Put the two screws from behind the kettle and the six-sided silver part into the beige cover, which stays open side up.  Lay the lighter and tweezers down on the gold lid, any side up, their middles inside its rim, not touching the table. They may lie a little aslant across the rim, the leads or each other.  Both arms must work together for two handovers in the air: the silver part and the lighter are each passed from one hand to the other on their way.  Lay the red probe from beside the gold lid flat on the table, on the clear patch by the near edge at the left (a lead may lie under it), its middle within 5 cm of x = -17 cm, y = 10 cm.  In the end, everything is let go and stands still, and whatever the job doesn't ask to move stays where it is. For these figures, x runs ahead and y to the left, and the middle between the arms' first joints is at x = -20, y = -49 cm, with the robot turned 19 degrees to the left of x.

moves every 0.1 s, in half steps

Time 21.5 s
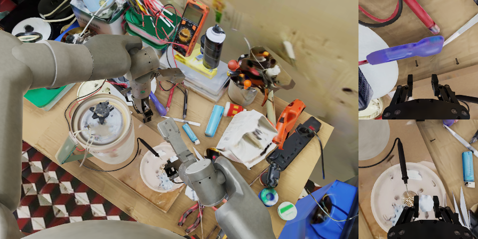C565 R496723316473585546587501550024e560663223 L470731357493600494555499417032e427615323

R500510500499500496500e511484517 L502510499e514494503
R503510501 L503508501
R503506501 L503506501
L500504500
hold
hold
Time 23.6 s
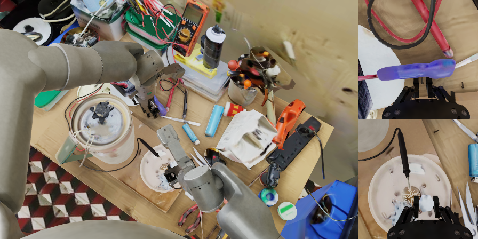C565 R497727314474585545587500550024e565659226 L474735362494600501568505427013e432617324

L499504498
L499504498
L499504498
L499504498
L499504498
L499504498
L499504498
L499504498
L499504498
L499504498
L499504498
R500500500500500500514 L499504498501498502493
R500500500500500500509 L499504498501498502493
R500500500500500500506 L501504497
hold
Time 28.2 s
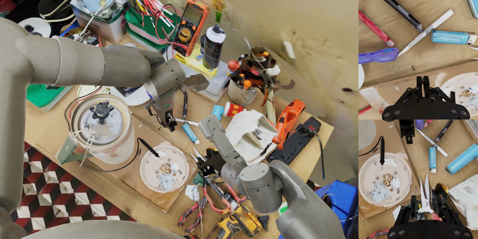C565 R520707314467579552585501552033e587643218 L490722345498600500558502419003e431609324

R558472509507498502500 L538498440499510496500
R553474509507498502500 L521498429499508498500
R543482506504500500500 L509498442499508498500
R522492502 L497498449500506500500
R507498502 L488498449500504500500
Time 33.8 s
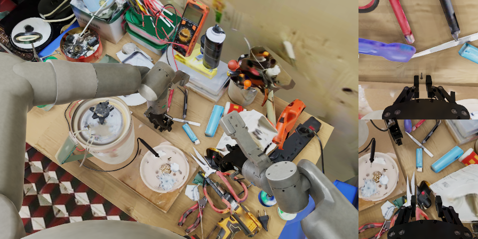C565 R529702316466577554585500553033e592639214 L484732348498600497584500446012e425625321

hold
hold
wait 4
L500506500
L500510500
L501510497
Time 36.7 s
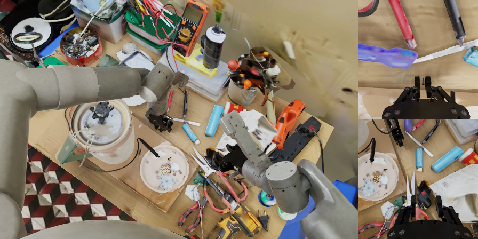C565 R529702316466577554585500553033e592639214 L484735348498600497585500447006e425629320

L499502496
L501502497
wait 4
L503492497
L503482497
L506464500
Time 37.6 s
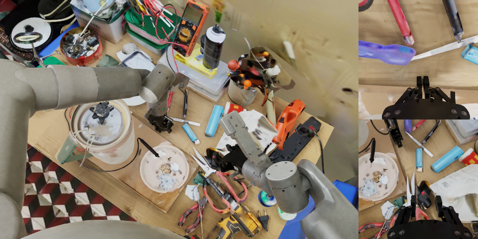C565 R529702316466577554585500553033e592639214 L484734347497600497585501447003e425629320

L508450503
L509462505
L506482504e490502497
L501494502e492508497
hold
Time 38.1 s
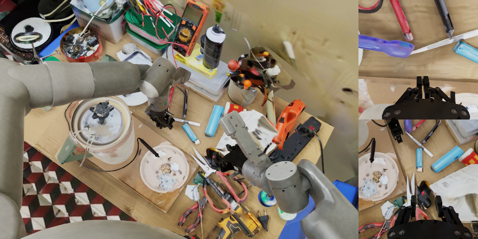C565 R529702316466577554585500553033e592639214 L485728348498600497585500447003e423627320

hold
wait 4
L508478488499508498500
L516456476501516497500
L543460472500522496500
L562476473499526496500
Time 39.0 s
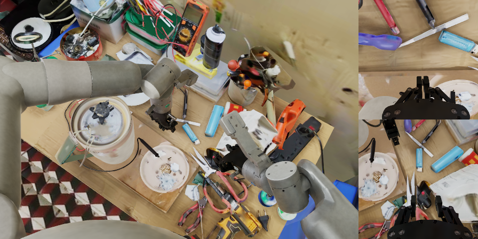C565 R529702316466577554585500553033e592639214 L489723343498600497578499437003e422625320

L555488480499520498500
L527488466501522497500
L507488448504530499500
L494492436502530499500
L483498442502524499500
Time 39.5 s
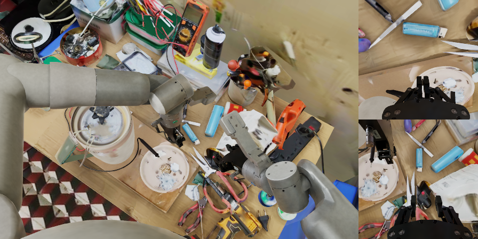C565 R529702316466577554585500553033e592639214 L494720332499600499561500421003e423625321

L483500464500514500500
L487510468499512498500
L490516474502512499500
L490516474500510500500e496492501
L495518483498506501500e503490503
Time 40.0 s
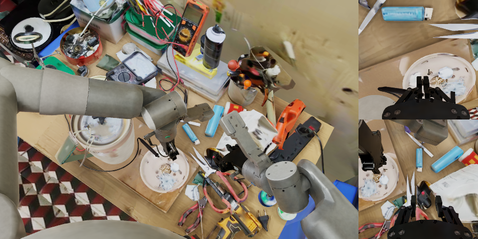C565 R529702316466577554585500553033e592639214 L491723325500600499553500415003e420625320

L496514495500504500500
L500514496
L497514493500502500500
L498514494
L500512496e510490504
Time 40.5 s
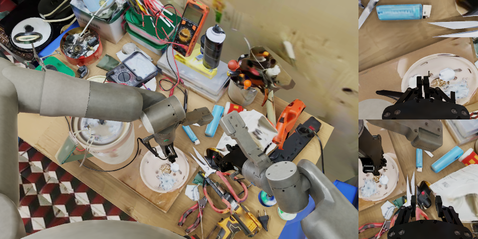C565 R529702316466577554585500553033e592639214 L490726324500600500551500414003e420625320

L500514496e511488506
L499510503
L501506504502502499500
L501504502
hold
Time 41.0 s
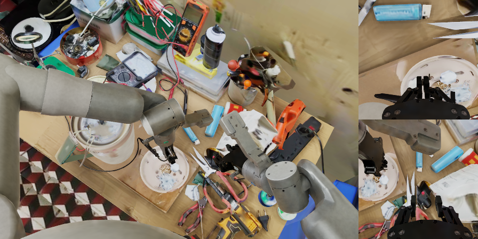C565 R529702316466577554585500553033e592639214 L490728324500600500550500413003e421624321

hold
hold
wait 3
L502500499498500501514
L502498499500500500514
L503474512500506500510
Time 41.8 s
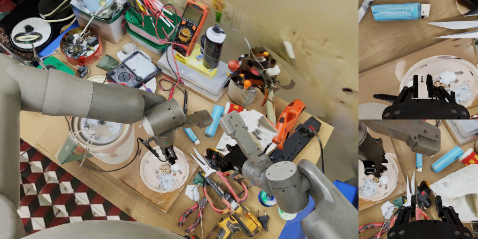C565 R529702316466577554585500553033e592639214 L490727323500600499549500413015e422624321

L505448524501514497500
L515456554504520494500
L520476572504524494500e516472509
L514490563503520497500e526470511
L515498565503522497500
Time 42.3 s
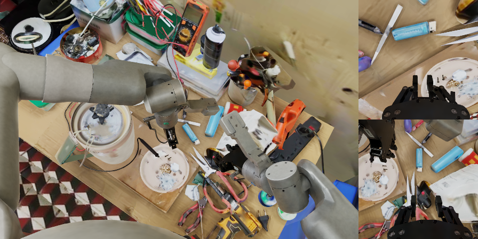C565 R529702316466577554585500553033e592639214 L493722335504600500531499405016e424618322

L519508570503528497500
L513508555503520497500
L513508549503522497500
L512514553501526497500e546476508
L508508542502518499500e539478506
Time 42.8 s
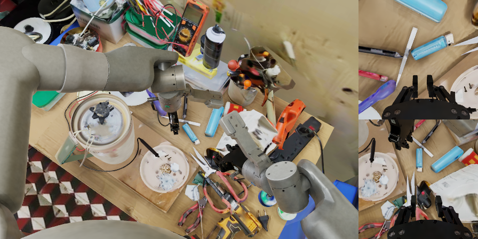C565 R529702316466577554585500553033e592639214 L497725347507600499510499400016e432614324

L505500539504520499500
L505498539503530497500
L500498539501534497500
L497498529501534497500
L495506521501522497500
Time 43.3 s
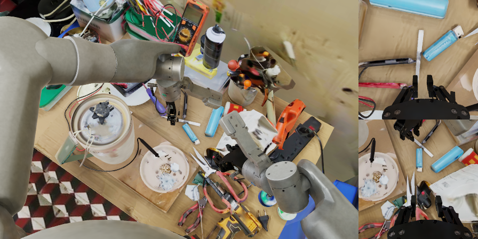C565 R529702316466577554585500553033e592639214 L497726355510600498483499401016e437612324

L498512512501510497500e497518499
L500516506500506500500e497522497
L500514500
L501512504
L503510501501502497500
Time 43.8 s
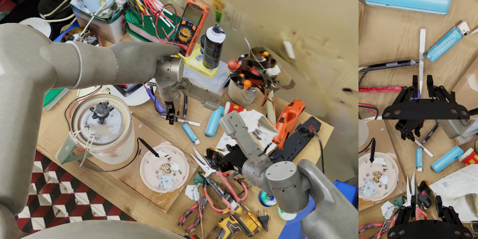C565 R529702316466577554585500553033e592639214 L497729356510599497478500402016e438615324

L503510501
L501510502
L499506503
hold
hold
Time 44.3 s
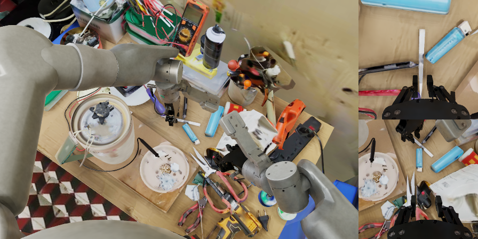C565 R529702316466577554585500553033e592639214 L497731356510599498478500402016e438616324

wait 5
L503506501
L504512500
L504514499
L503512497
L504510499500502500500
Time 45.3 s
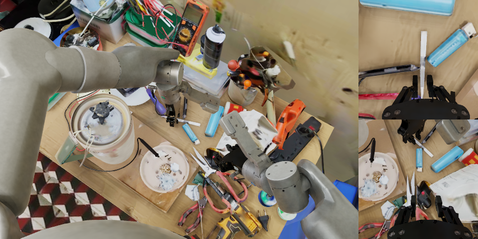C565 R529702316466577554585500553033e592639214 L497733356511599498478500403016e439618324

L504510499
L501510497
L499510498
L499506498
hold
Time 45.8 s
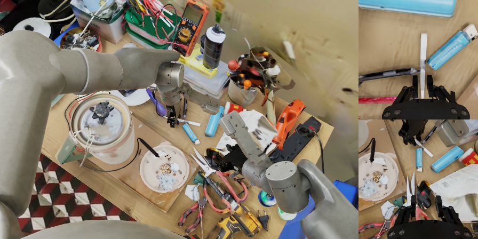C565 R529702316466577554585500553033e592639214 L497735356511599498477500403016e440619323

hold
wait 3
L500502500498500501484
L500502500498500501484
L500502500500500500492
L499500498500500500495
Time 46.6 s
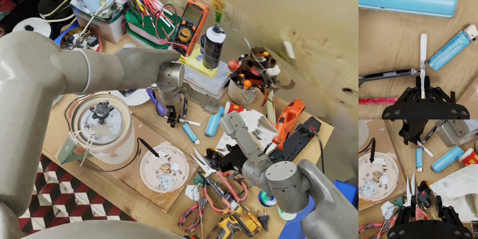C565 R529702316466577554585500553033e592639214 L498735356511599498477500403005e440619323

L499500498500500500495
L499500498500500500495
hold
hold
L505498496
L509496494
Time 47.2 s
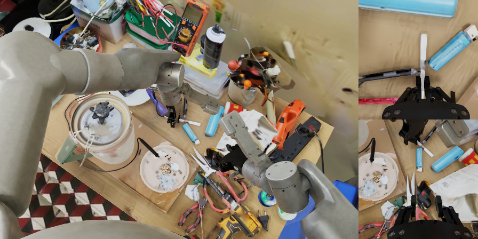C565 R529702316466577554585500553033e592639214 L498735356510599498477500403005e440619323

L511486496
L511478496
L509456501
L505442502
L504458505
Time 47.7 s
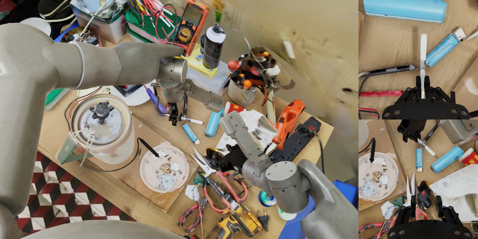C565 R529702316466577554585500553033e592639214 L499728355510599498477500403005e439615324

L502482506
L501496502
L501496502
L501496502
L501496502
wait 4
R488504509500500496500 L483476507501492502495
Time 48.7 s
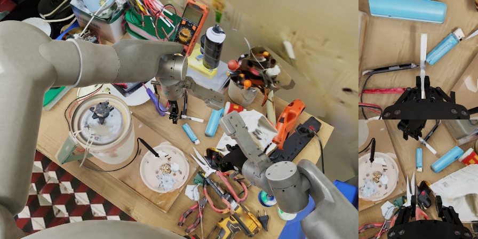C565 R529702316467577554585499553033e591639215 L499726355510599498478500402005e437613324

R477508518499500492500 L467452515503484501495
R475506514 L477458518504488499495
R477508513499498496500 L469468519504488499495
R478514520497500493500 L453470523503484501495
R469514525497500493500 L439466531504478500495
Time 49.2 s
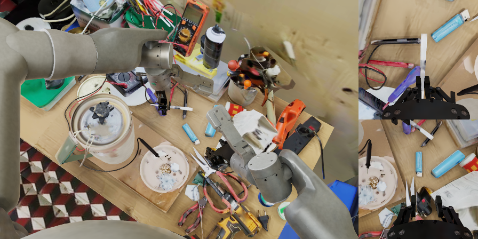C565 R524705321471579554585495553033e587641221 L489717360509600501491502400005e428608324

R476508516 L461478520504486500495e458498493
R480512514499498496500 L458482519502486499495e458502491
R478520521498500494500 L451482522502482499495
R472520528497500493500 L432480529503478501495
R479514517 L461484520502488499495
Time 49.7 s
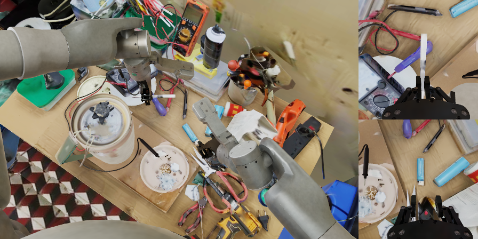C565 R518708326475581552585493553033e580642229 L476712365508600505506504400005e416606321

R483514516 L459486521504486500495
R485520521499502498500 L444486522505482502495
R479524523499502496500 L431482527505478502495
R484516515 L458488519504488500495
R485516512 L455492516504488500495e466506484
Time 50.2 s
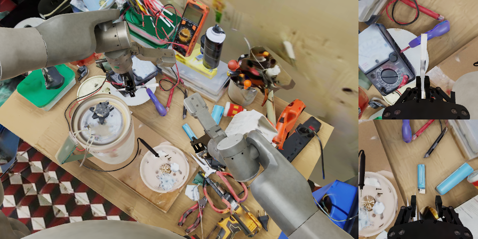C565 R515712331477582552585491552033e575643234 L464709370506599509519508402005e408605318

R487520516 L442492517505484502495
R483522517e477496524 L424492519506478504495
R487516510e485494517 L452496510505486502495
R491512510499500496500 L454498508505486502495
R490514513 L443498508509484505495
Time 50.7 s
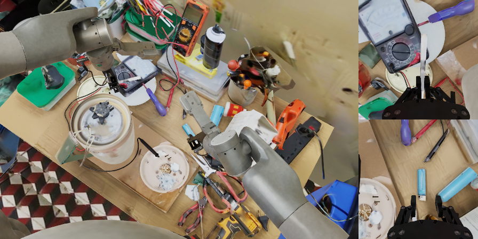C565 R513716335478583552585490552033e571643237 L450707373501599515533514407005e400606314

R486518514 L424500509509480507495
R492514507 L454502503506488504495
R493514505 L451508500507488506496
R491518506 L439510498507484508495
R490520506 L423514496508480510495
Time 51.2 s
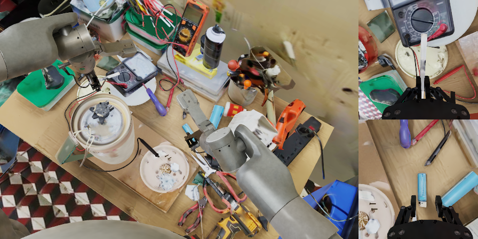C565 R511719337478583552585490552033e567643240 L434708375492597522545523414005e393607309

R493514503 L452510498507488506495
R494514502 L455516501503490503495
R493516505499498498500 L443520508503488503495
R493520503 L425524511504484505495
R493518505 L445540520499490496495
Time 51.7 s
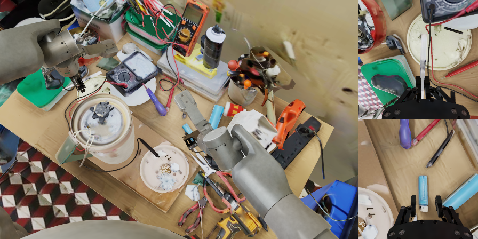C565 R510723339479583551585490552033e565644241 L421713376489596525553527420005e389609306

R495518504 L470550527493496492495
R494516502 L480540525493500494495
R494514500 L493536516
R494512500 L495536509498498501495
R496510500 L501534504
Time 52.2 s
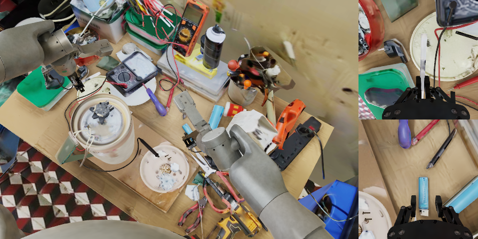C565 R510725340479583551585490552033e562644242 L419722381493598521556521420005e394611310

R496510500 L500526504
R496510500 L501522502
R496508500 L501518502
R496506500 L501516502500500500495
R496506500 L501514502
